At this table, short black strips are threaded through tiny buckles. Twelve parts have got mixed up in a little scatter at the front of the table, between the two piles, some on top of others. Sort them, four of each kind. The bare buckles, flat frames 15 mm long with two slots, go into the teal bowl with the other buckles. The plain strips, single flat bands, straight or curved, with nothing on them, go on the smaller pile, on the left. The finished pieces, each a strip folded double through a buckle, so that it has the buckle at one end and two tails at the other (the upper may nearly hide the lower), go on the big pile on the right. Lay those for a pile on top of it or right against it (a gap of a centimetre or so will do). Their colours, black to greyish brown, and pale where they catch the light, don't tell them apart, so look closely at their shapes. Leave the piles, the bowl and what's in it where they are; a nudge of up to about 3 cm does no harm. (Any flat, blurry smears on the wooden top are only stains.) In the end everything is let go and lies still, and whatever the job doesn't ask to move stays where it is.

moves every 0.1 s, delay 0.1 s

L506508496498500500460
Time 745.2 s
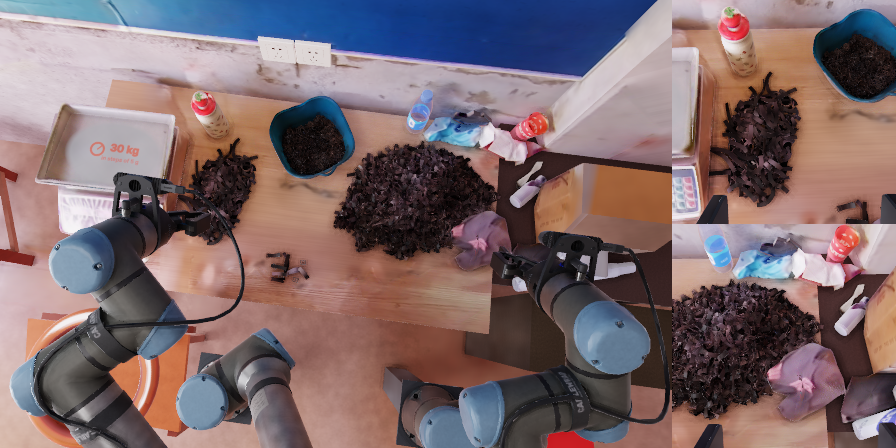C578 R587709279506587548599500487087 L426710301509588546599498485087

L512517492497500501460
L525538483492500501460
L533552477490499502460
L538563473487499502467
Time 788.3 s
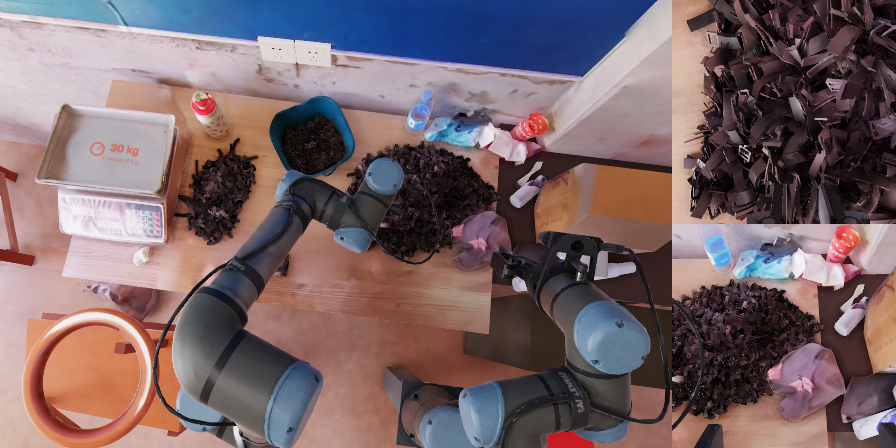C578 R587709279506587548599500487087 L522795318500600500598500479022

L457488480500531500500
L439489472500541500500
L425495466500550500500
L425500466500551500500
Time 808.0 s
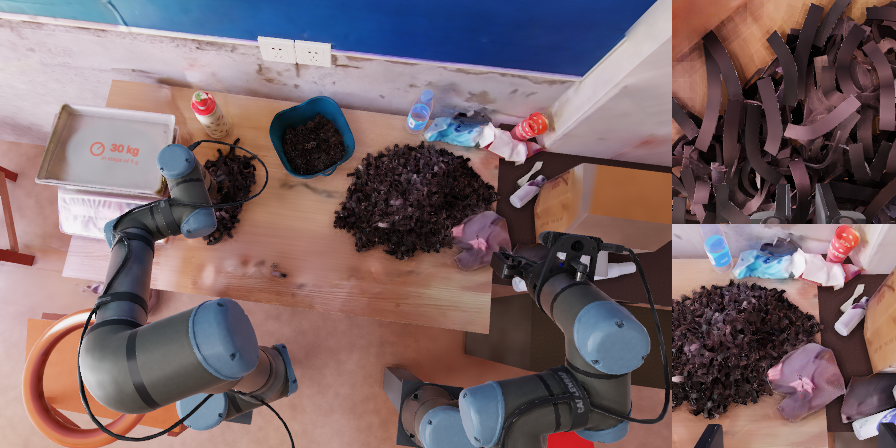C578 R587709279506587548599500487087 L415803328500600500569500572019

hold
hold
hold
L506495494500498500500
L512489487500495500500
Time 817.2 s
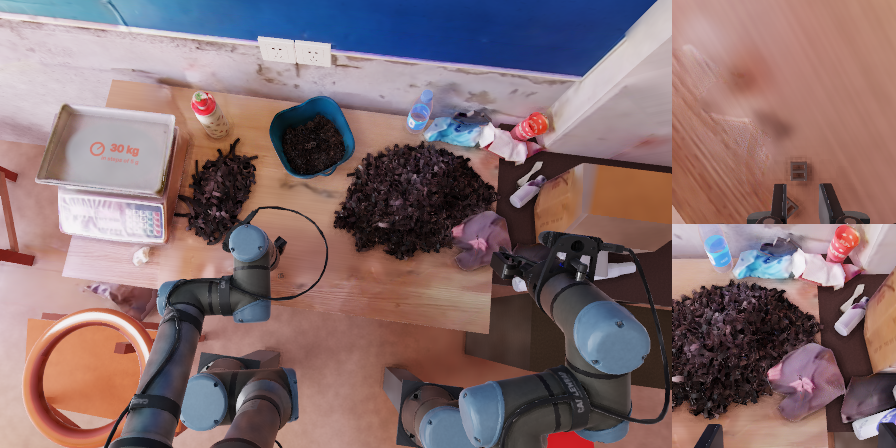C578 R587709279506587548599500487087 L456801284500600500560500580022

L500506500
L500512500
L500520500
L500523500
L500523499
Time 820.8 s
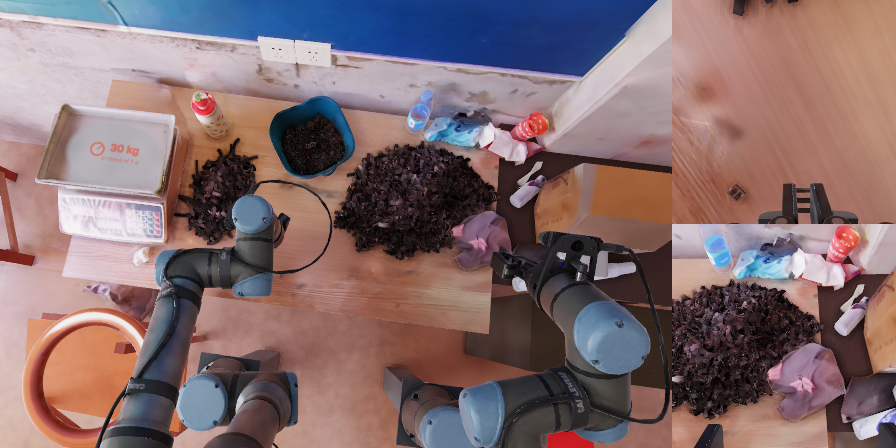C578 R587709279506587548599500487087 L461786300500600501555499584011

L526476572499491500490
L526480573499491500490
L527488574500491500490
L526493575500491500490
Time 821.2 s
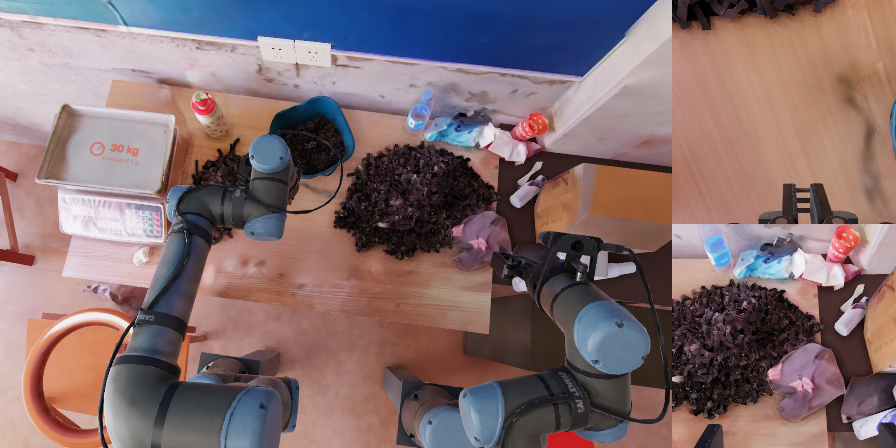C578 R587709279506587548599500487087 L470777326500600500545500589011

L526505575500491500490
L526512575499491500490
L525529568499491500490
L523540563500491500490
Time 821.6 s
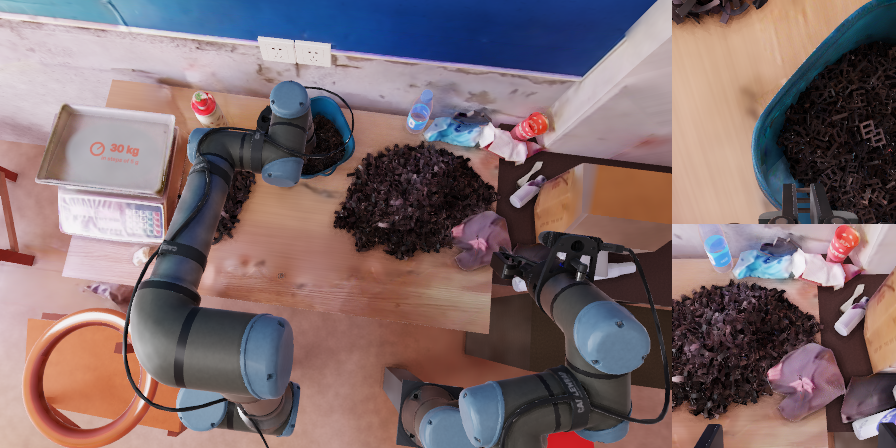C578 R587709279506587548599500487087 L479779354500600500534500594011

L517549546500492500490
L513548534500493500490
L507537516499496500514
L504526510500499500511
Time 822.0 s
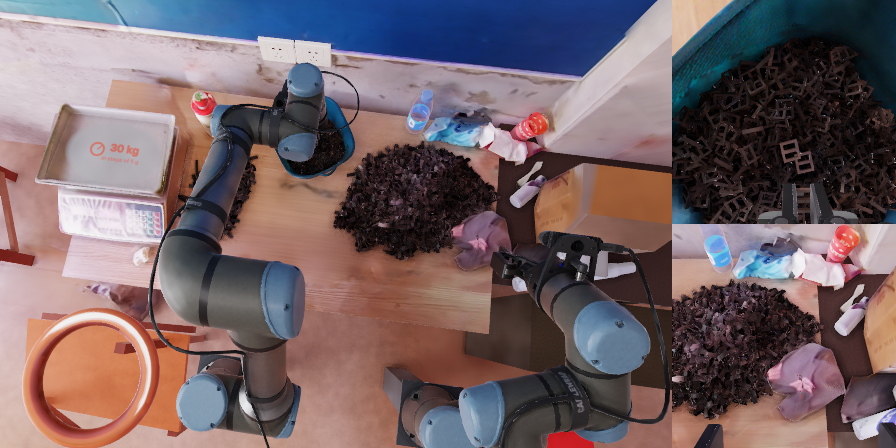C578 R587709279506587548599500487087 L485795370500600500525500597011

L502511503500501500511
L501505501
L501502499
hold
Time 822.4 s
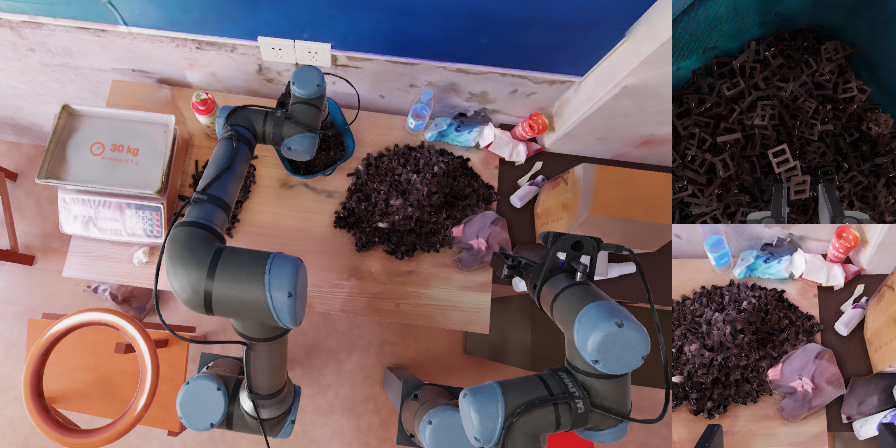C578 R587709279506587548599500487087 L485799372500600500525500597022

hold
hold
hold
L499491496500499500500
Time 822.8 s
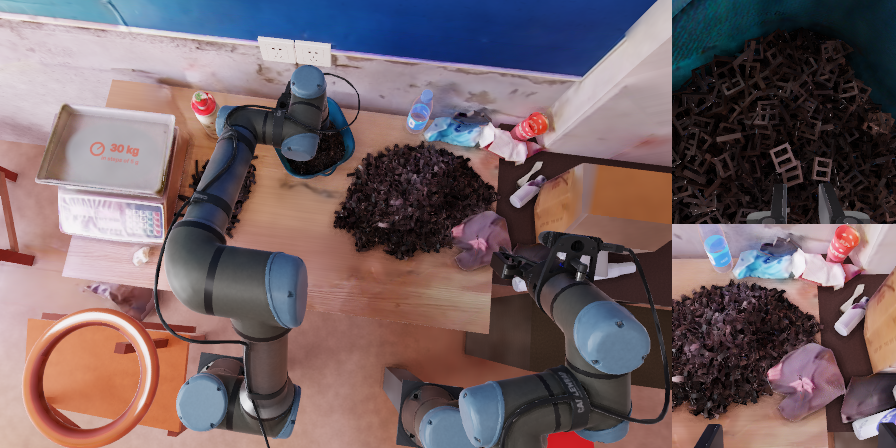C578 R587709279506587548599500487087 L485799372500600500525500597022

L498481493500497500500
L494461478500495500500
L491449466500493500500
L485450449500492500500
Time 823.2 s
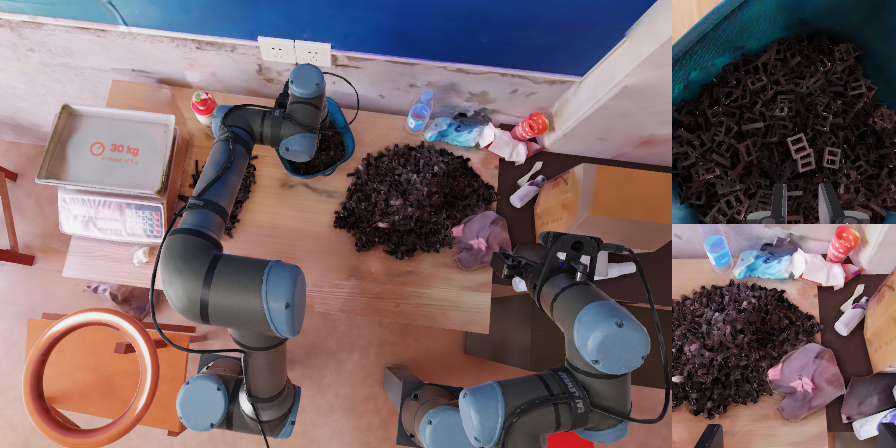C578 R587709279506587548599500487087 L484791367500600500521500598022

L483460441500491500500
L481478433500492500500
L481486431500492500500
L480499430501492500500
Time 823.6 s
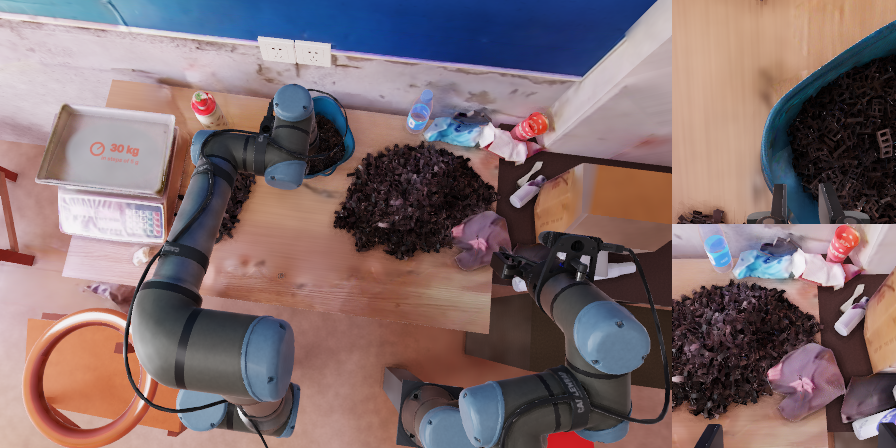C578 R587709279506587548599500487087 L479779346500600499511501599022

L480504430501491500500
L480513430501491500500
L481516431500492500500
L481522432500492500500
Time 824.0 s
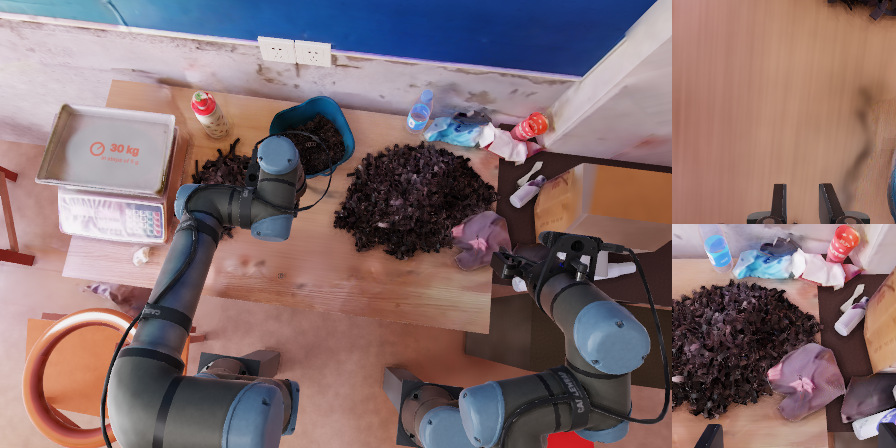C578 R587709279506587548599500487087 L472781320500600500501500600022

L482524433500492500500
L482528435500491500500
L482529436500492500500
L484530443501492500500
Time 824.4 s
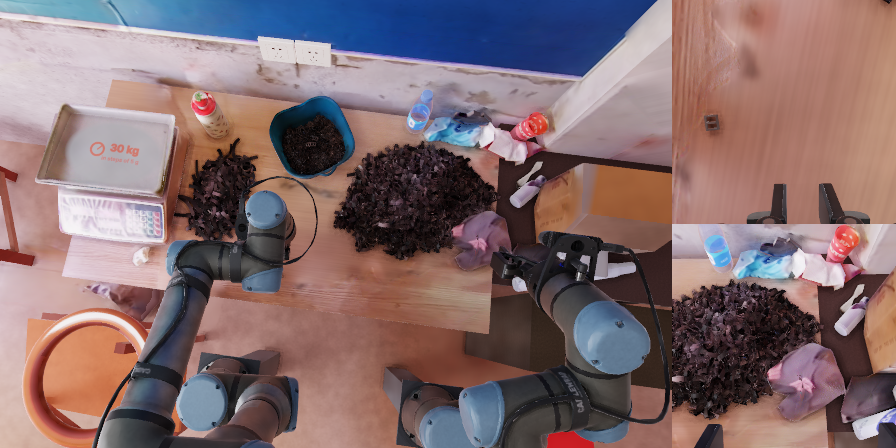C578 R587709279506587548599500487087 L466790296500600499491501600022

L486529449501493500500
L490522465500496500500
L493515477
L497506491
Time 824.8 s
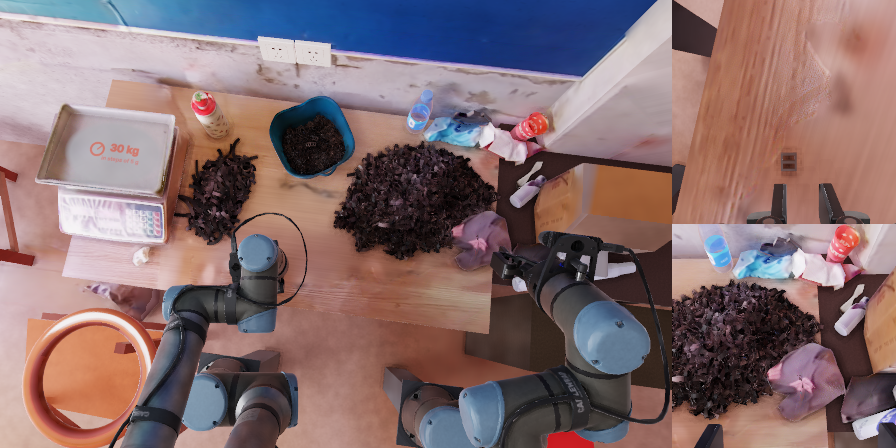C578 R587709279506587548599500487087 L462800279500600500484500599022

L499503496
hold
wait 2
L499506500
L499512500
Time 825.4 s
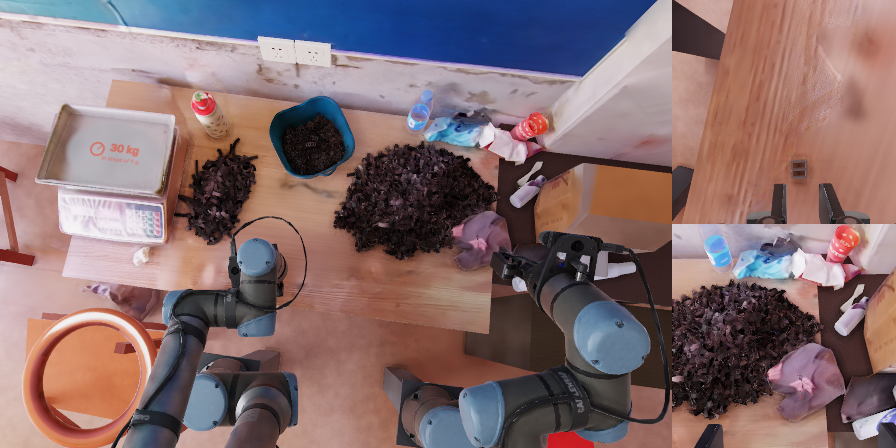C578 R587709279506587548599500487087 L461801278500600500485500599022

L499520500
L499523499
L499522499
L500519499
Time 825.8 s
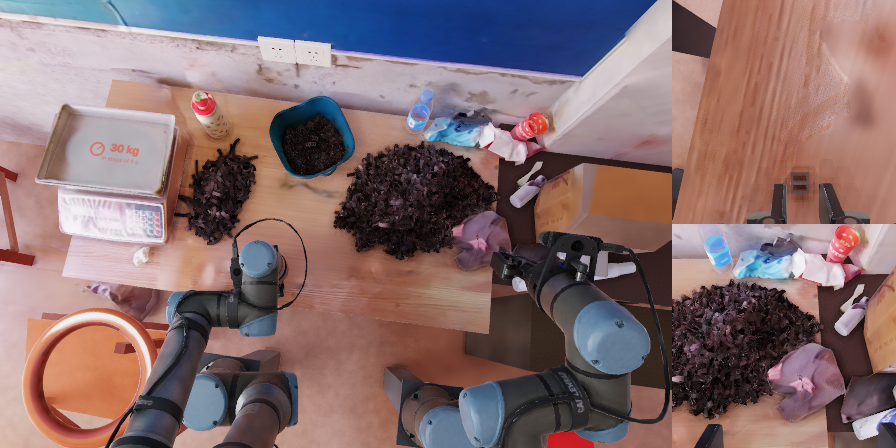C578 R587709279506587548599500487087 L461807278500600500485500599022

L500513500
L500509500
L500503500
hold
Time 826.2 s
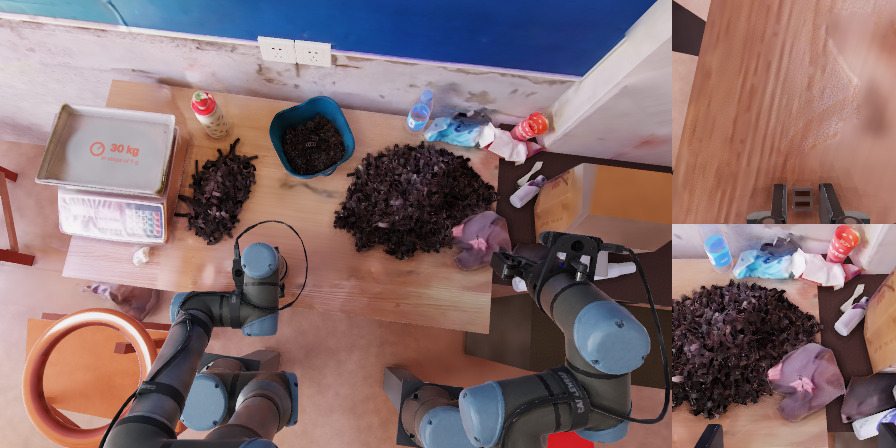C578 R587709279506587548599500487087 L461812278500600500485500599022

hold
hold
L500500499500500500478
L500500499500500500478
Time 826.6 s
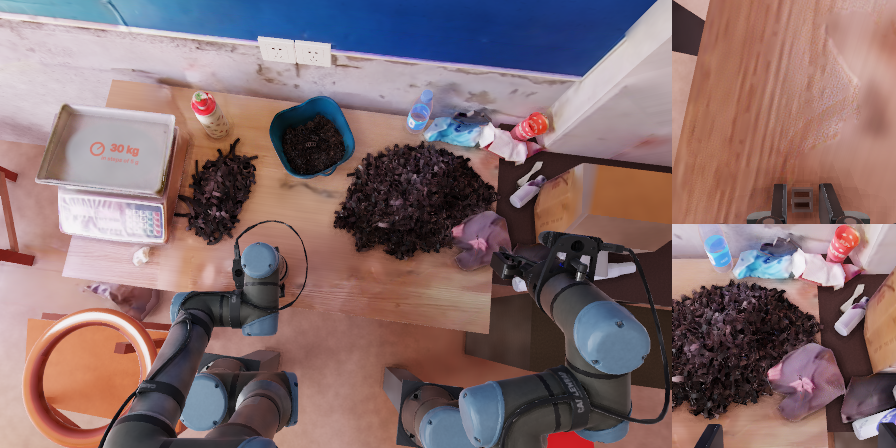C578 R587709279506587548599500487087 L461812278500600500485500599022

L500500500500500500478
L500500500500500500489
L500496500500500500489
L500492500500500500489
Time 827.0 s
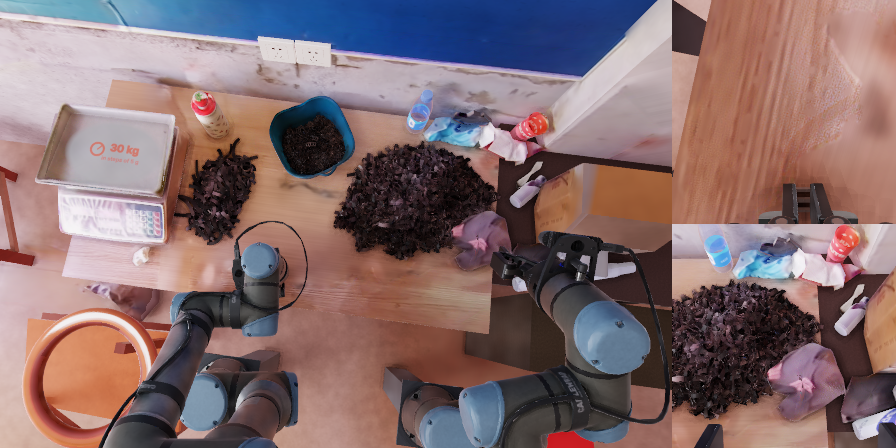C578 R587709279506587548599500487087 L461812277500600500485500599011

L500481501
L500474501
L500467502
L500466501
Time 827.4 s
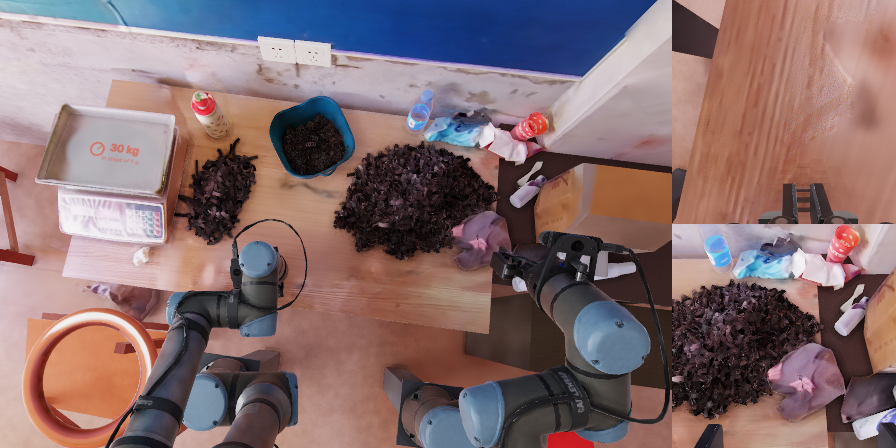C578 R587709279506587548599500487087 L461805277500600499485501599011

L500471501
L500477501
L500489501
L500494501
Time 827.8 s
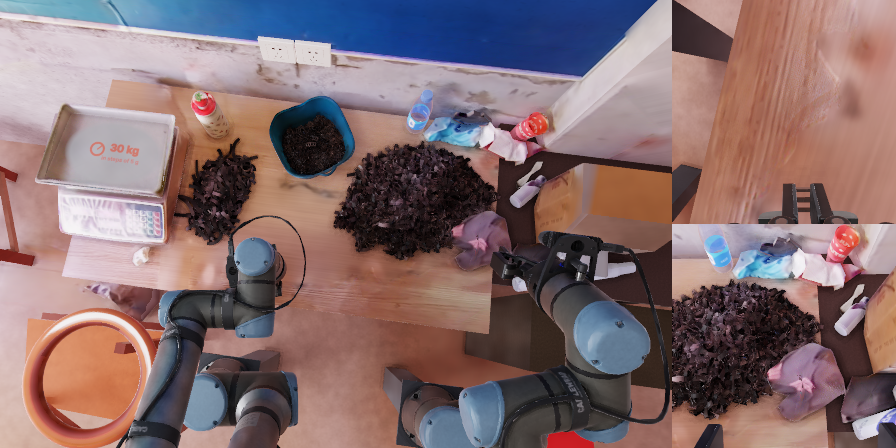C578 R587709279506587548599500487087 L461796277500600499485501599011

hold
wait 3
L502494510
L503489518
L508478539
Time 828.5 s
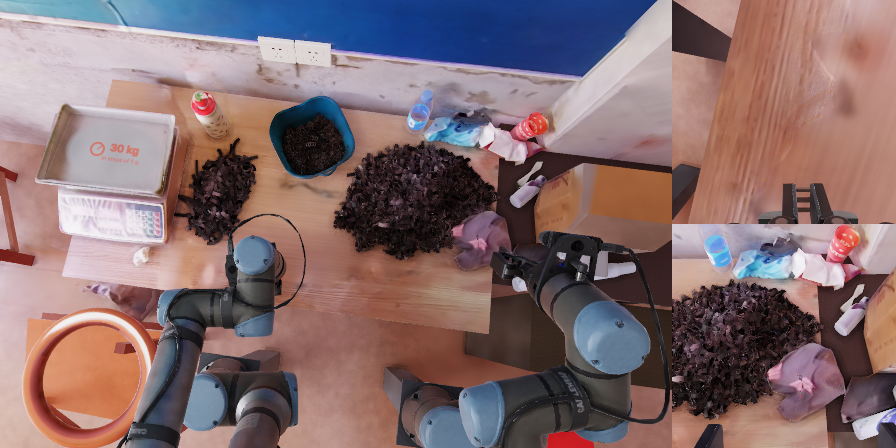C578 R587709279506587548599500487087 L461794279500600500485500599011

L511472553
L514469566
L514473566
L514478568
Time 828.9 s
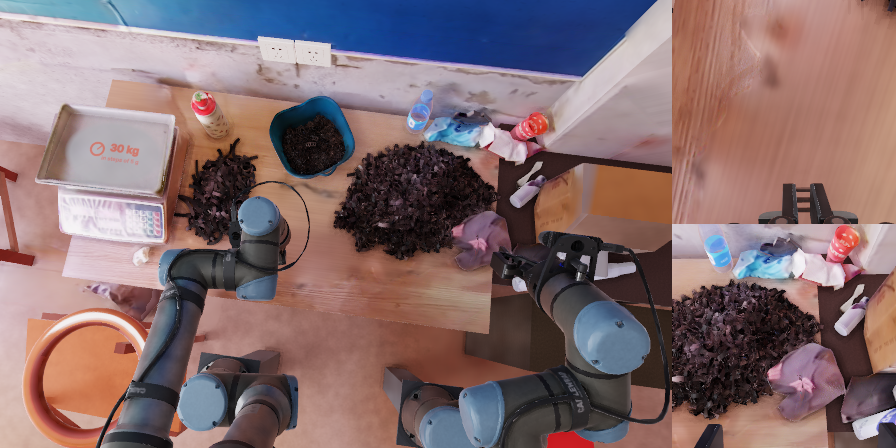C578 R587709279506587548599500487087 L465784298500600500485500599011

L515480569
L515485571
L515488571
L515496571
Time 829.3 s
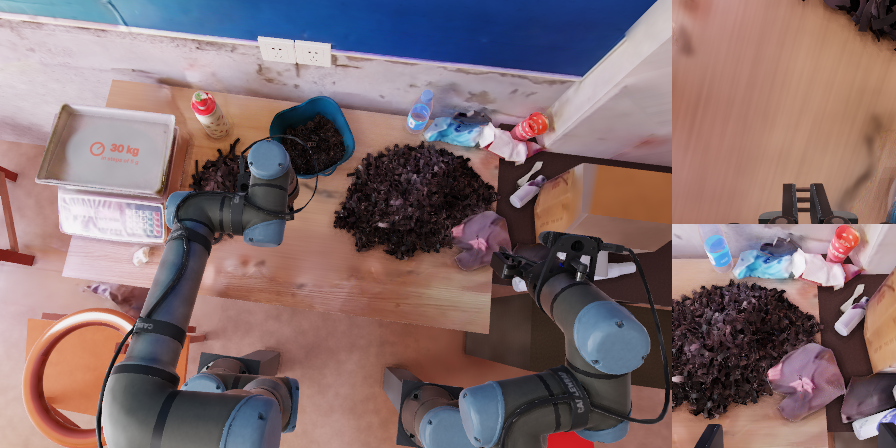C578 R587709279506587548599500487087 L470777324500600500485500599011

L515500571
L515510571
L515516570
L514532564
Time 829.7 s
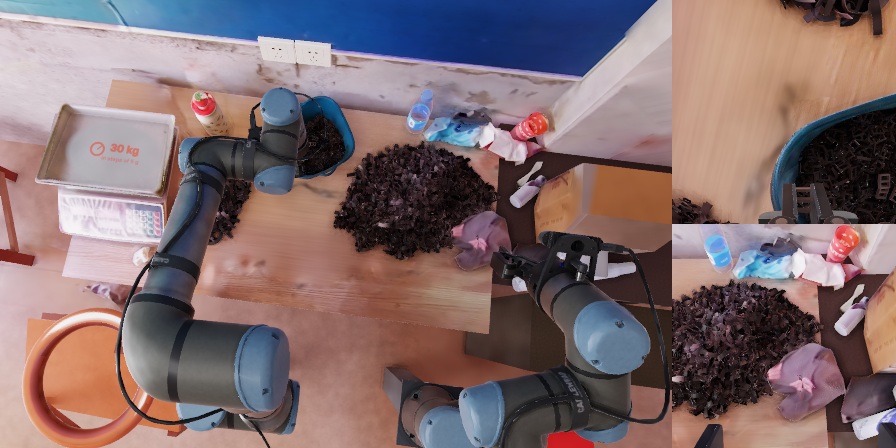C578 R587709279506587548599500487087 L475778350500600500485500599011

L513541559
L510547543
L507545531
L504534515500500500514
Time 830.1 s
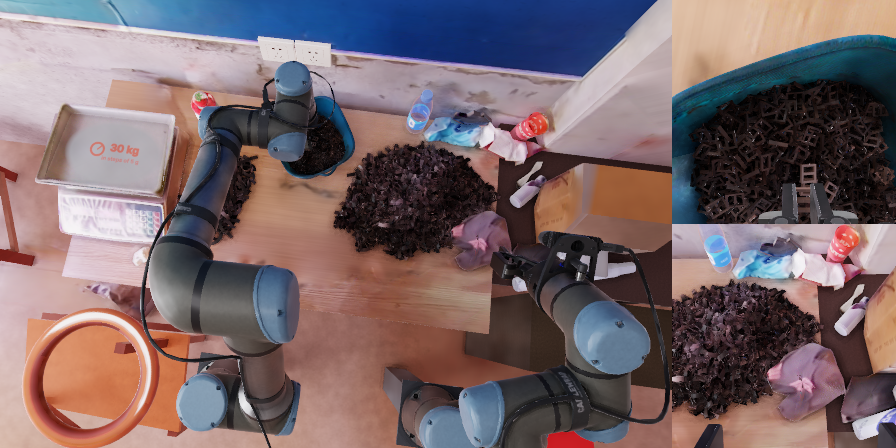C578 R587709279506587548599500487087 L479791369500600500485500599011

L503524510500500500509
L502510504500500500509
L501505502
hold
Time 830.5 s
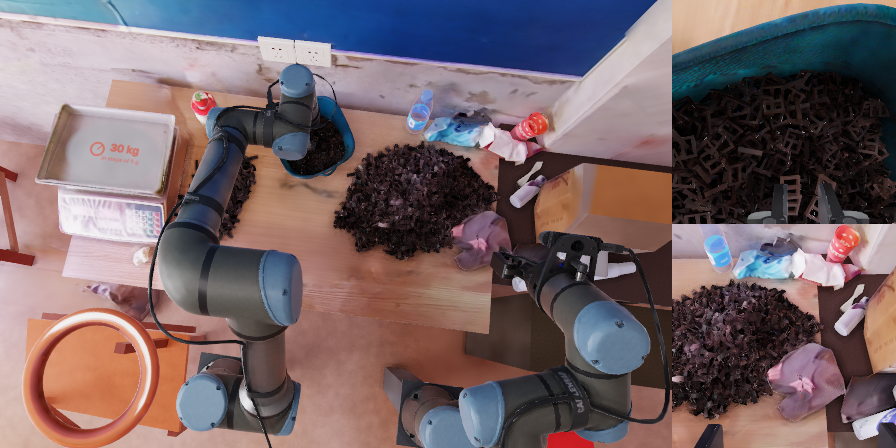C578 R587709279506587548599500487087 L479799372500600500485500599021

hold
hold
hold
L500491500
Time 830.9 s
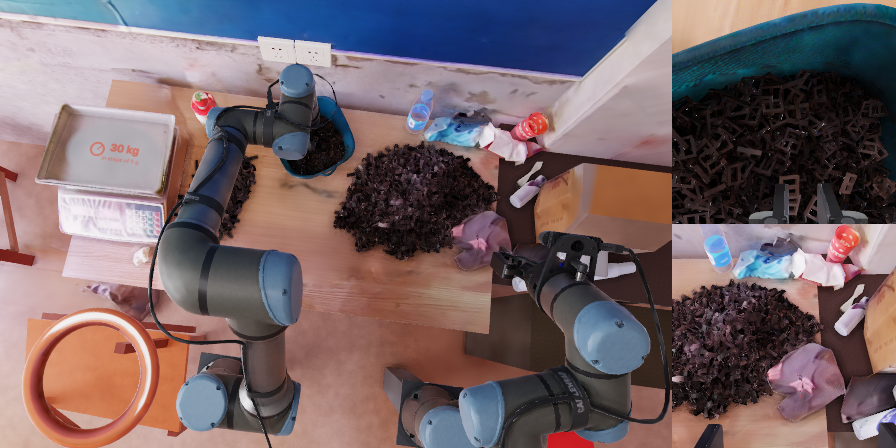C578 R587709279506587548599500487087 L479799372500600500485500599020

L500480499
L500463496
L499453493
L498450485501500500530
L497454479501500500530
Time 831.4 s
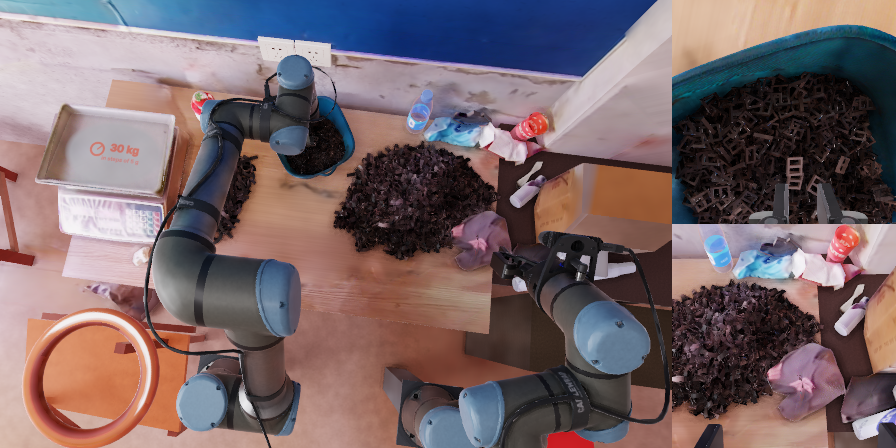C578 R587709279506587548599500487087 L479787371500600499485501599020

L495467472500500500540
L494477469500500500536
L495489473500500500540
L496493480500500500527
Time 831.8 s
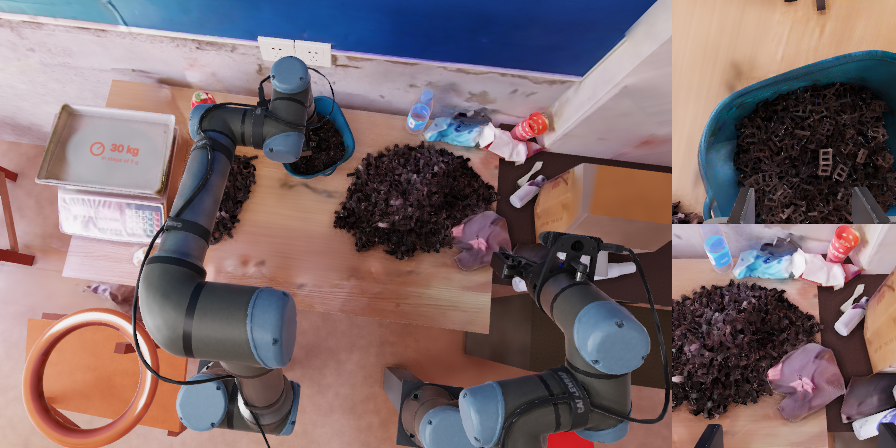C578 R587709279506587548599500487087 L478776361500600500485500599065

L498498491500500500518
L498499495500500500505
hold
hold
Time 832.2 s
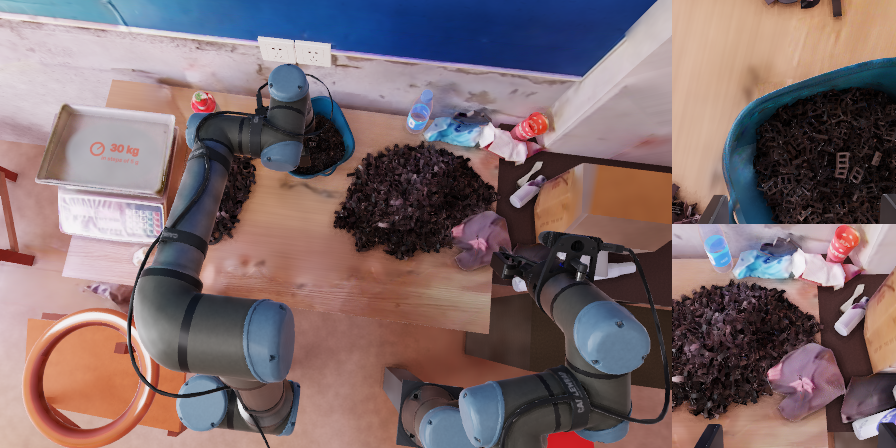C578 R587709279506587548599500487087 L477775358500600500485500599087

hold
hold
hold
hold
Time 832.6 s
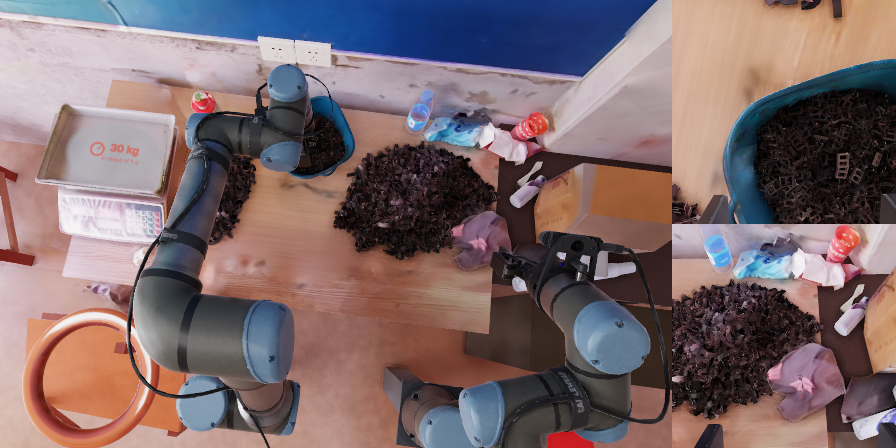C578 R587709279506587548599500487087 L477775358500600500485500599087

hold
hold
hold
hold
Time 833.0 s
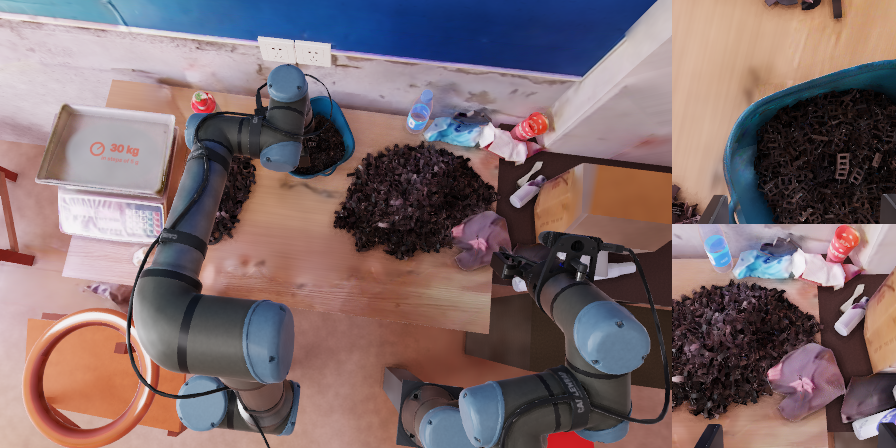C578 R587709279506587548599500487087 L477775357500600500485500599087

hold
hold
hold
hold
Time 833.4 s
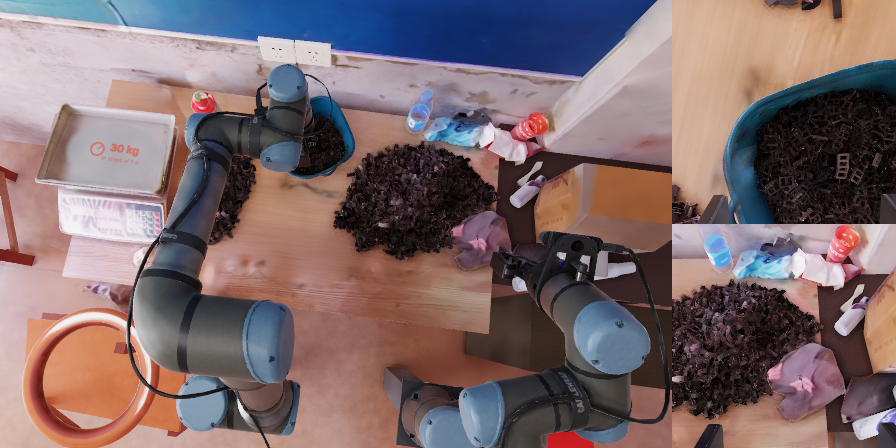C578 R587709279506587548599500487087 L477775357500600500485500599087

done
